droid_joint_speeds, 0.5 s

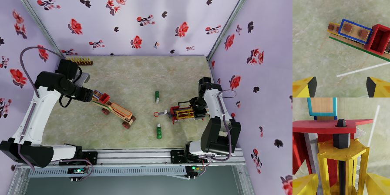R joints -11 83 61 -69 0 72, 230 -348 99, -2 0 -100, -99 -13 2, 55. L joints -12 77 87 -81 1 3, 263 247 238, 30 -7 -95, -26 -97 -1, 59. Camera -121 -44 912, 48 -3 -88, -2 -100 2

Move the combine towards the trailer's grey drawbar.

[-0.02, 0.01, 0.39, -0.40, -0.04, -0.16, 0.42, -0.17, 0.15, 0.09, -0.05, 0.04, 0.52, 0.13]
